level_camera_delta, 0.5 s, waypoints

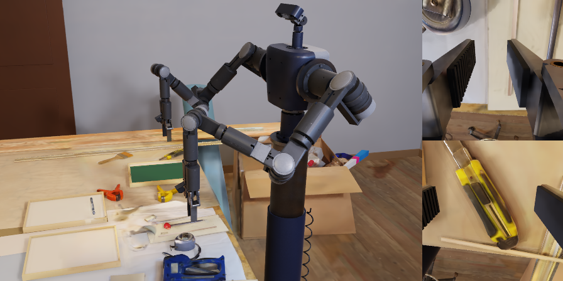R -218 773 2141, 1 100 -1, -34 2 94, 74. L -65 780 1393, 1 100 2, -32 -2 95, 28. Camera 868, 0 34 94, 100 0 0

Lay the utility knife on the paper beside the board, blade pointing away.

R500500500500500500500 L552450456498498502502
